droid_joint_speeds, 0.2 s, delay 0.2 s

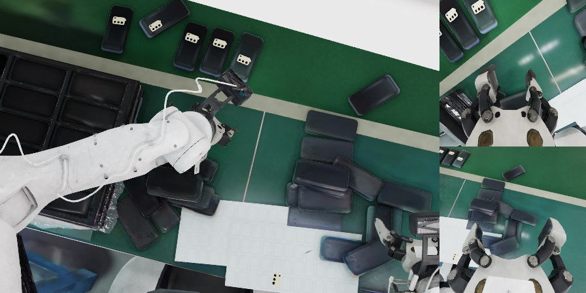R joints -121 -61 122 -133 -45 -16 49, 354 -349 163, 78 22 -58, 27 -96 0, 120. L joints 30 -61 -16 -92 33 26 -58, 475 57 69, 41 -23 -88, -54 -84 -4, 57. Camera 237 2 1148, 17 4 -99, 24 -97 0

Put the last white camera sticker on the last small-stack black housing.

[0.00, 0.00, 0.00, 0.00, 0.00, 0.00, 0.00, 0.00, -0.02, -0.09, 0.28, -0.40, 0.12, -0.24, -0.15, 0.60]
